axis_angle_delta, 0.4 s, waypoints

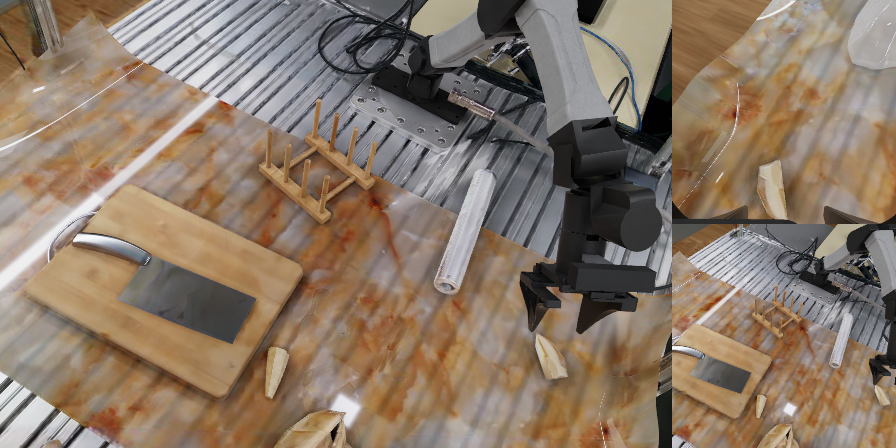R 403 389 91, 55 37 -75, 49 -87 -7, 66. Camera 935 235 800, -56 -21 -80, -50 85 13

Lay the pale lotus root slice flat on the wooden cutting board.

position: -1.9 0.8 -1.5; rotation: -0.72 0.24 0.65 9.5; gripper: 6.6
